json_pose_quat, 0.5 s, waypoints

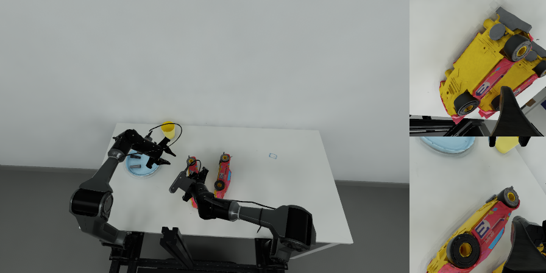R 232 37 216, 73 29 -61, 66 -54 53, 20. L 321 140 195, 11 -58 -81, 70 -53 48, 35. Camera -134 -39 1023, 57 3 -82, 5 -100 -1
{"right": {"position": [0.232, 0.037, 0.216], "rotation": [0.079, 0.763, 0.475, 0.432], "gripper": 0.020}, "left": {"position": [0.321, 0.140, 0.195], "rotation": [0.302, 0.873, 0.377, -0.068], "gripper": 0.035}}

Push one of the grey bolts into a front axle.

{"right": {"position": [0.214, 0.030, 0.208], "rotation": [0.033, 0.835, 0.443, 0.326], "gripper": 0.008}, "left": {"position": [0.338, 0.201, 0.155], "rotation": [0.221, 0.837, 0.495, -0.071], "gripper": 0.036}}
